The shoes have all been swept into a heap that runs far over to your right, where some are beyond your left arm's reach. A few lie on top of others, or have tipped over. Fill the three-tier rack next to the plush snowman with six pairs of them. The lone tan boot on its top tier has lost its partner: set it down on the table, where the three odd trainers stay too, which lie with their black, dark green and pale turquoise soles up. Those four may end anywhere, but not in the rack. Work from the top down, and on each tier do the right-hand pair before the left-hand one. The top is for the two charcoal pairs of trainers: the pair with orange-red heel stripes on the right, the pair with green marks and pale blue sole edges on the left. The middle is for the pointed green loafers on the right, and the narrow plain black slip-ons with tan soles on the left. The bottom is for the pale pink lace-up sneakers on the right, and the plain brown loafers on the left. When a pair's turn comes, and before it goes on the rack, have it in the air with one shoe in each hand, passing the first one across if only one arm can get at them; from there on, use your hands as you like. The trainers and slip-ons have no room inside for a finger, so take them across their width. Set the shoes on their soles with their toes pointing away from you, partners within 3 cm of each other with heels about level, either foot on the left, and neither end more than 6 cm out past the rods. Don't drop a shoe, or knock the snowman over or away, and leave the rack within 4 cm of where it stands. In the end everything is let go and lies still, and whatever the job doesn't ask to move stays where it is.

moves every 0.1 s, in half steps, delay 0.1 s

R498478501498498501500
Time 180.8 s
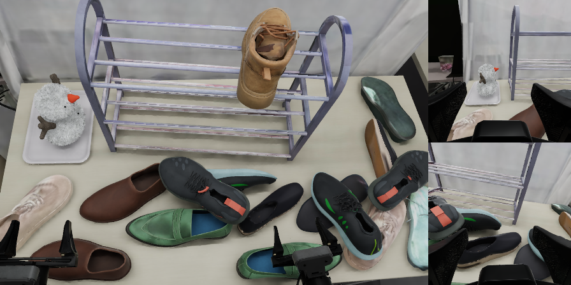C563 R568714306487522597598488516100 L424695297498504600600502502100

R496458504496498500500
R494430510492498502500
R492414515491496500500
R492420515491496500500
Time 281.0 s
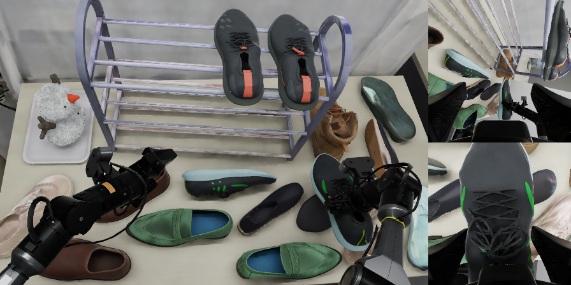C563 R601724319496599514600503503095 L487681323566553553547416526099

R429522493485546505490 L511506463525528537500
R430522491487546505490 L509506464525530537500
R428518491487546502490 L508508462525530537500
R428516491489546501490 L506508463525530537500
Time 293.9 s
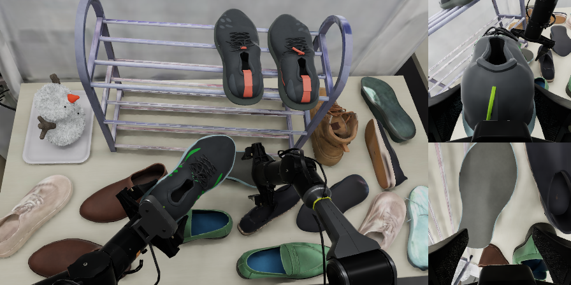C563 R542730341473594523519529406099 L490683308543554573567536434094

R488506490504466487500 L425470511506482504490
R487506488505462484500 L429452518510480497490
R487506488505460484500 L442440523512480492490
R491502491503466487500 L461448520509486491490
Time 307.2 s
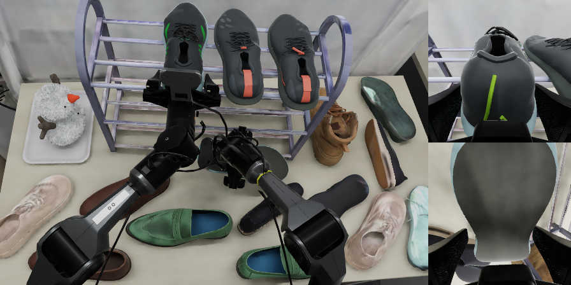C563 R539731351518594529517468593100 L496666375500539592600504499099

L496498479
L497486463
L497476450
L500474446
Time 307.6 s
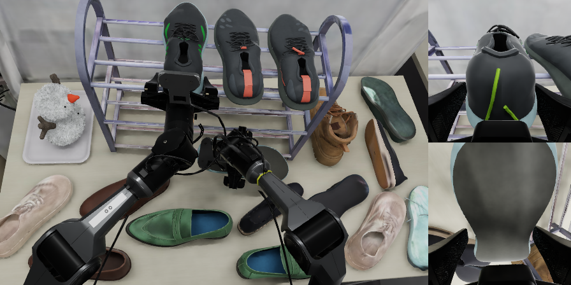C563 R539731351518594529517468593100 L496664371500539592600504499099

L500478451
L497486468
L495490473
L495492478
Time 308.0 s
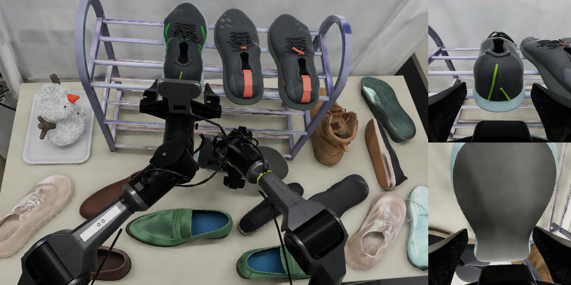C563 R539731351518594529517468593100 L496660364500539592600504498099

L497494477
L496494479
L497494481
L498494483
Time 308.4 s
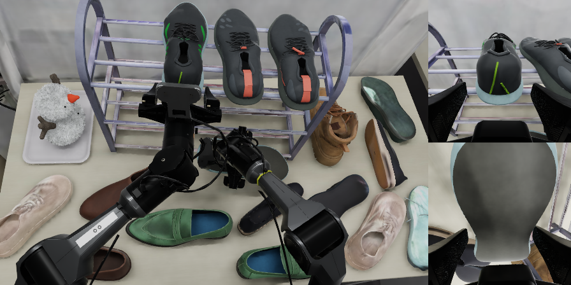C563 R539731351518594529517468593100 L496658361500539592600504498099

L498494483
L497496486
L495498491
L496500496
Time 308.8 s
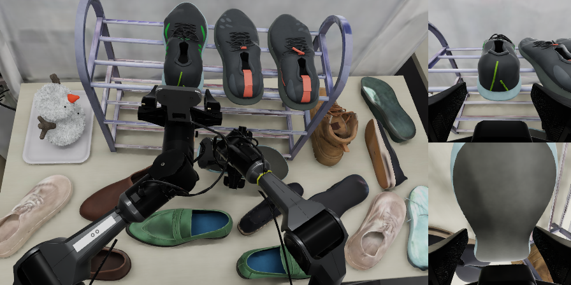C563 R539731351518594529517468593100 L496657359500539592600504498099

L496502497
L497504499
hold
hold
hold
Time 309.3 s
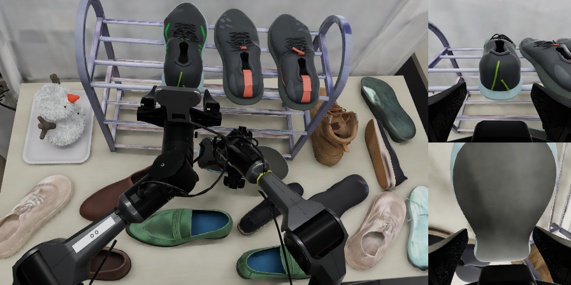C563 R539731351518594529517468593100 L495657359499539592600505499099

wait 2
R492502497502496504490 L499506494495500494500
R484504495505494509490 L496510488490500489500
R474504493508492516490 L495516480483498480500
R467508488510490520490 L492520475479498472500
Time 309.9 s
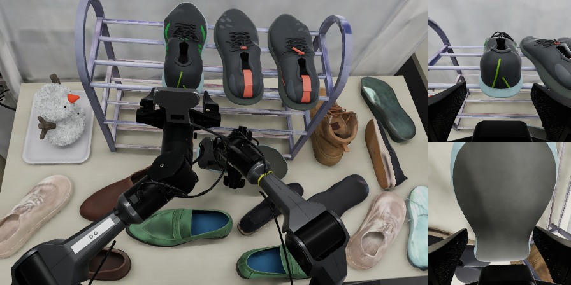C563 R537730351514594532516466593100 L495658357500542591600501500099

R460508487512490523490 L489524470475496468500
R457504486515490526490 L488526468474496466500
R453498486518490531490 L485528465470494463500
R451492487520490535490 L482530464468492463500
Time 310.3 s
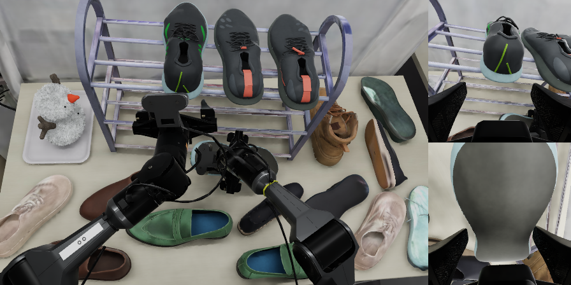C563 R532731349501592540515461591100 L494662351507554584599483503099

R448486486521490537490 L482530460468490463500
R448482486522490538490 L485530456465490462500
R449476483523492540490 L488530454465490462500
R451472482524492539490 L492528453465490462500
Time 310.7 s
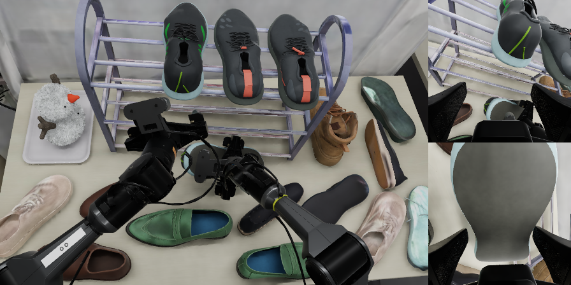C563 R525728347482585550517453587100 L491666344514566574593465514099

R453466483525492541490 L494526449465490462500
R455462482525492541490 L495524446465492462500
R457458481526492543490 L499520445465492462500
R459454481524492544490 L503518445465492462500
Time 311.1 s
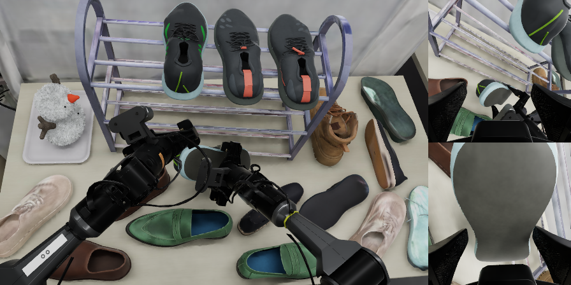C563 R519723344465573559522446581100 L489670336524575561583451527099

R463446476527492545490 L509514442464492460500
R467440474530492545490 L513512442464492460500
R472434472531492547490 L519510441464494460500
R476430470532492549490 L526508440462494461500
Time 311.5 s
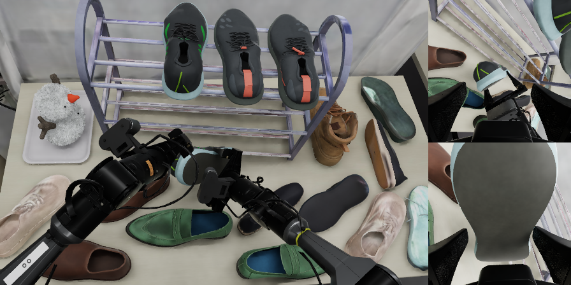C563 R514716340449555566531441574100 L490672326537579548570442542099

R481432467531492547490 L530504449466496464500
R486436469527492540490 L533502459470498468500
R491444473523494536490 L528500468477498473500
R494454483516498528490 L520500478484498481500
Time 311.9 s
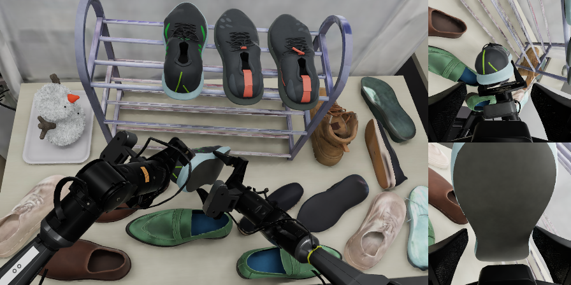C563 R512707335437535569539438567100 L494673319549579535559440554099

R495462485514498524490 L517496485489498483500
R496466488513498521490 L517494489490498485500
R498468487513498521490 L516492492492498484500
R499468489511498521490 L517492494493498486500
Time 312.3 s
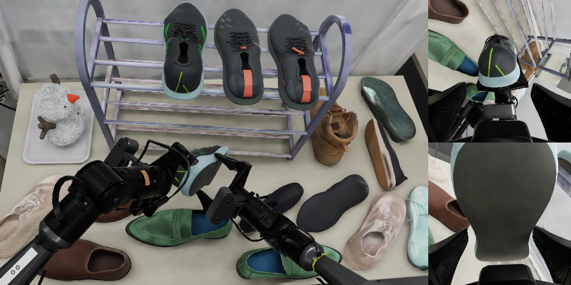C563 R512704333434527570543437565100 L496673316553579531555440559099

R499466489510498520490 L516492496493498486500
R499466489510498520490 L516492496495498485500
R497470490511498517490 L514492497495498487500
R496476493508500516490 L511492499496498488500
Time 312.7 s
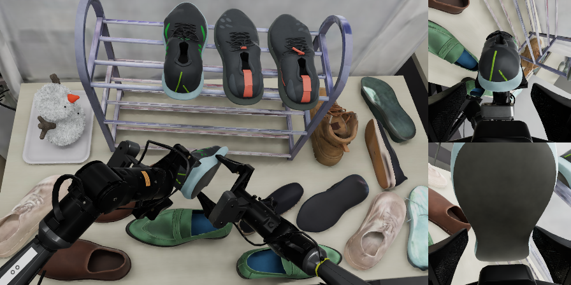C563 R512701331432521570546437563100 L498674314557578528552440561099

R498480496506500512490 L508490503500500491500
R500482500505500511490 L506490504501500493500
R498482501505500511490 L507490505501500493500
R497482499505500511490 L507492505502500495500
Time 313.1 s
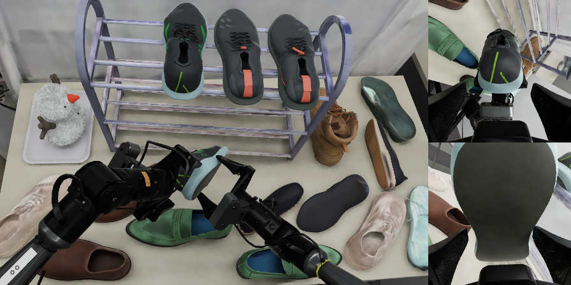C563 R512701331432520570546438563100 L498673314558577527550440562099

R497482499505500509490 L504492504
R498486501504500507490 L504494503
R500492500 L501496502
R500494500
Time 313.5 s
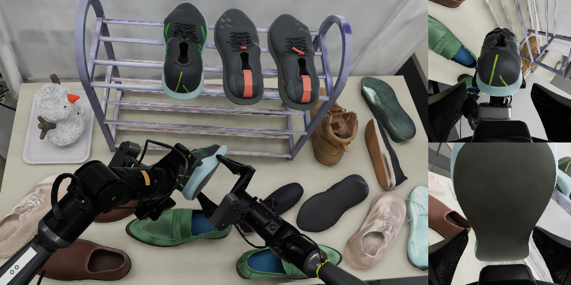C563 R511699331431516570548437562100 L499673314559576528549439562099

hold
hold
hold
hold
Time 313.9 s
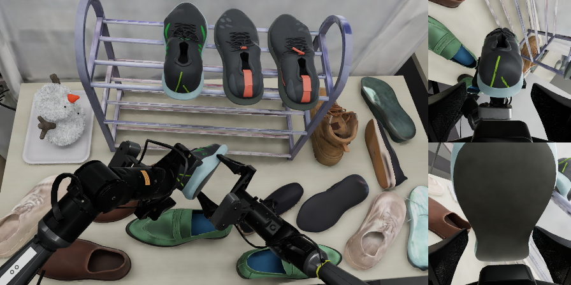C563 R512699331431515571549438561100 L499673314559576528549439562099

L511512508500498496500
L522524516501496493500
L529538521501496493500
L532548520
L525544514
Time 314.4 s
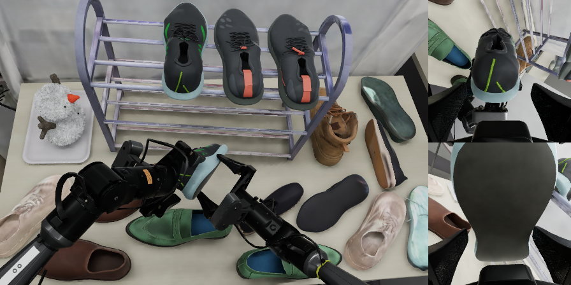C563 R512699331431515571549438561100 L502675318562572531544435562099

L523544511
L522542509
L524542508
L525540510
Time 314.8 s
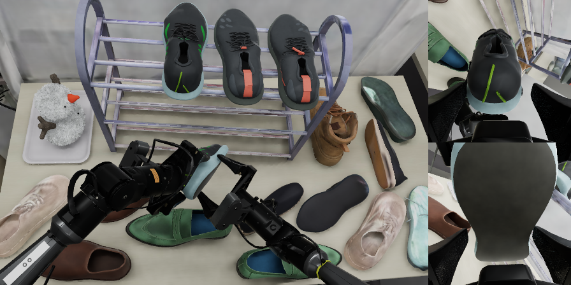C563 R512700331432517571549439562100 L504678319562572531544435562100

R495492498 L524540508
R492488497 L524538508
R490486498504496503490 L527540509
R489486496504496504490 L528540511
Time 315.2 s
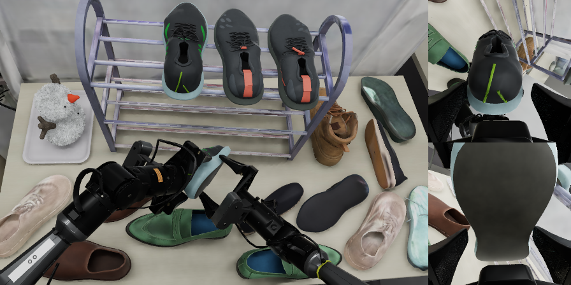C563 R514701331433519572549439562100 L505680320562572531545435562100

R489484496504496504490 L528542511
R486480494506494504490 L525538510
R484480495507494505490 L524534508
R484478495507494505490 L522532509
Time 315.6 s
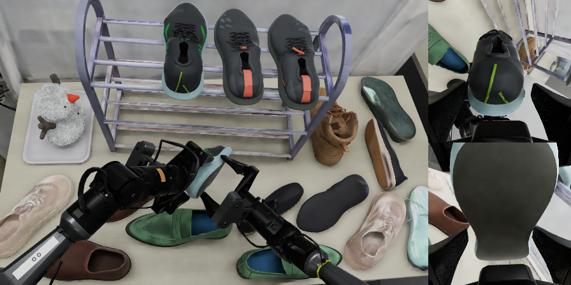C563 R514702332434520572549439562100 L506682320561573530545436562100

R484478495507494505490 L522532507
R484476495507494505490 L522530507497498499460
R484476495507494505490 L522530507497498499460
R480478492509492504490 L523524511499498498460
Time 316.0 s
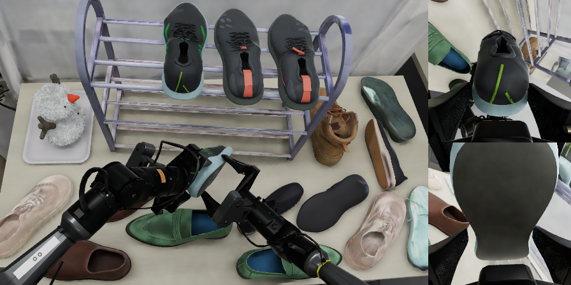C563 R515702332435520573551440562100 L505683320561574530546437562083

R479476490509492504490 L523522511499498498460
R479476490509492504490 L523522511499498498460
R479476490509492504490 L523522511499498498460
R479476490509492504490 L523522511
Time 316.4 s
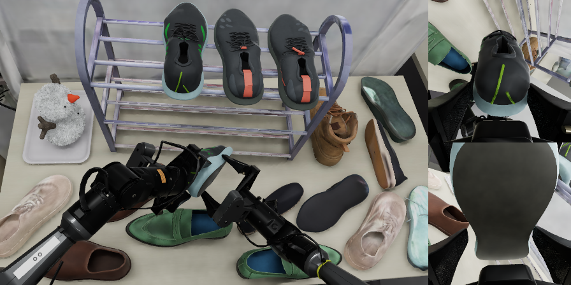C563 R515702332435520573551440562100 L505683320561574530546437562083

R479476490509492504490 L523522511
R479476490509492504490 L523520511
R479476490509492504490 L523520511
R479476490509492504490 L523522511
R479476490509492504490 L523522511
R479476490509492504490 L523522511
R479476490509492504490 L523522511
R479476490509492504490 L523522511499498498518
R479476490509492504490 L523522511499498498518
R479476490509492504490 L523522511499498498514
R490486498507496501490 L514518506
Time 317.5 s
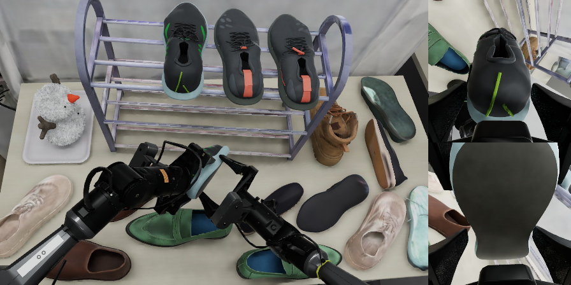C563 R512699331432516571550440562100 L507685321561573530546437562100

R497498499 L511512504
L508508503
R500504500 L503506501
R501504502 L490490494
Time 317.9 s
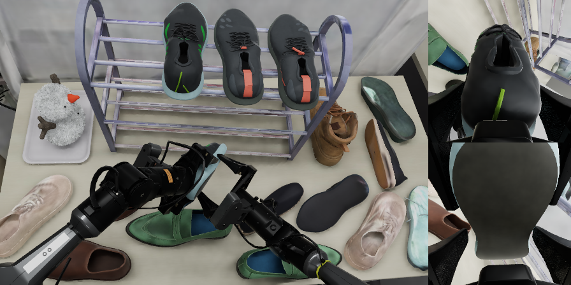C563 R512698331431515571550439561100 L509686321561573530545437563100

R501504502 L480478488
R501504502 L478476487
R503504501 L475472481
R503506501 L474472480
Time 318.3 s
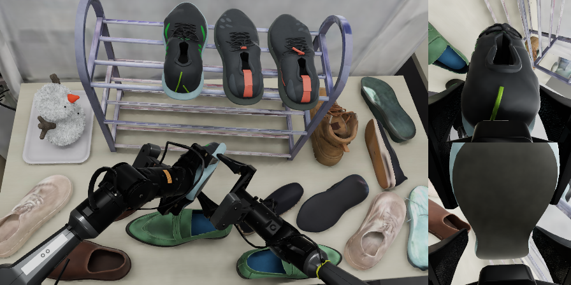C563 R511698331431514571549438561100 L508684320562573530545436563100

R503506501 L473474482
R503506501 L474478484
R503506501 L475480486
R503506501 L475482486
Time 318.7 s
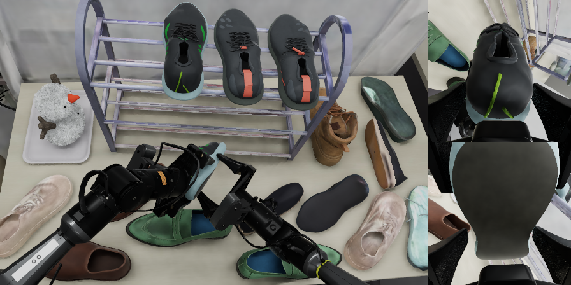C563 R511698331431514571549438561100 L506681319562572530544436563100

R503504501 L475480486
R503504501 L478482487
R502504499 L481486489
L485488492
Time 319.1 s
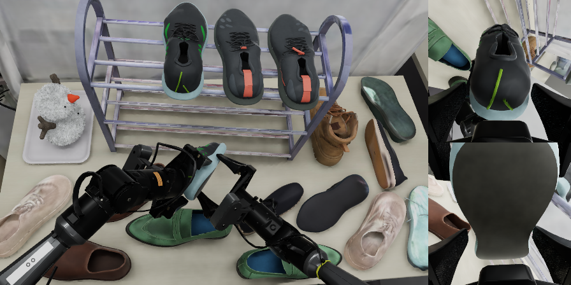C563 R511698331431515571549438561100 L504680318562573530544436563100

L485490492
L485490492
L487490491
L490492494
L494494496
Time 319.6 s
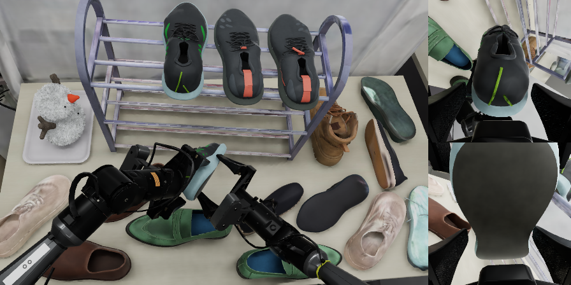C563 R512699331431515571549438561100 L503679317562573530545437563100

L496498500
hold
hold
hold
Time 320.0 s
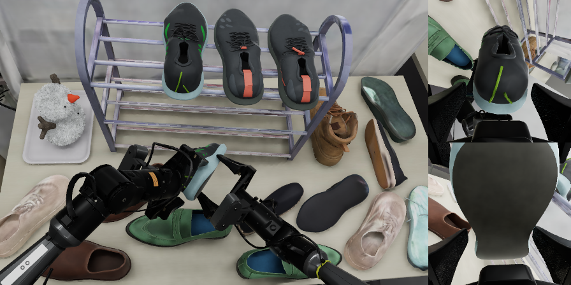C563 R512699331431515571549438561100 L503679317561573529545437563100

hold
L504506503
L507510505
L513514507503500501500
L516518510
L518524513
L520530512499498503500
L519536511
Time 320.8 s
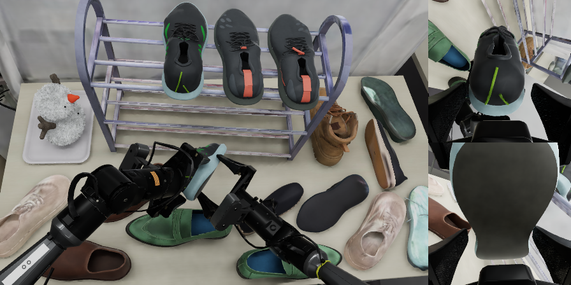C563 R512699331431515571549438561100 L504679318562572531544435562100

L519536511498498505500
L515530508
L515530508
L515528508
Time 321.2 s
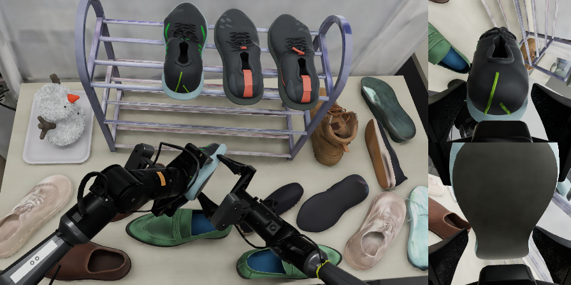C563 R512699331431515571549438561100 L505681319560573532545436562100

L517526507
L517528507
L518530509500498500500
L517526507
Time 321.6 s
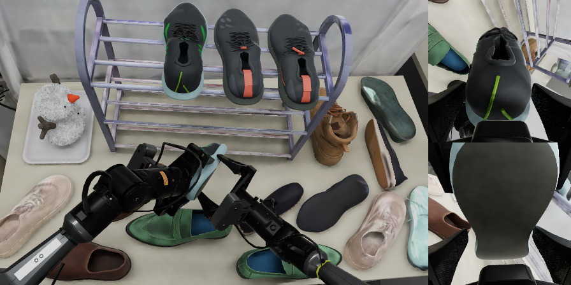C563 R512699331431515571549438561100 L506683320560574532546436562100

L514524506
L513520504
L511518504
L511518504
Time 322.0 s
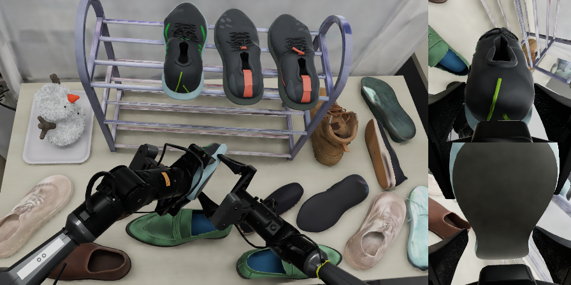C563 R512699331431515571549438561100 L507684320560573533546436562100

L511518504
L508514503
L504510500
L502506499
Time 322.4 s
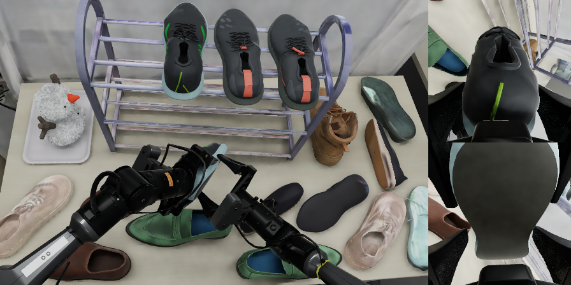C563 R512699331431515571549438561100 L508686321560573533545436562100

hold
hold
hold
hold
L497500499499500503460
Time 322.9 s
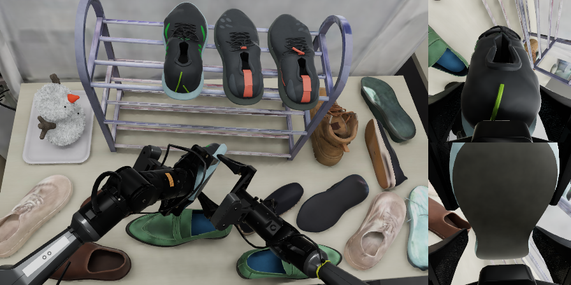C563 R512699331431515571549438561100 L508686321560573533545436562100

L499500498498500501460
L501498502500500500460
L501498502500500500460
L500496500500500500460
